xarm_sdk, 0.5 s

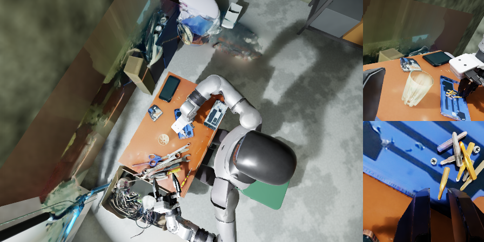R 230 -91 24, -1 0 -100, 94 -35 -1, 13. L 201 193 191, 65 -76 -1, -71 -62 34, 77. Camera 173 94 933, 9 -19 -98, -90 -44 0
right.set_servo_cartesian([229.7, -90.6, 24.1, -179.5, 0.2, 69.6])
right.set_gripper_position(131)
left.set_servo_cartesian([201.0, 193.0, 190.8, 91.0, -69.9, 39.8])
left.set_gripper_position(808)

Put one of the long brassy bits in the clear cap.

right.set_servo_cartesian([230.9, -92.0, 22.5, -180.0, 0.6, 69.6])
right.set_gripper_position(125)
left.set_servo_cartesian([201.2, 193.1, 190.8, 91.0, -69.9, 39.8])
left.set_gripper_position(816)
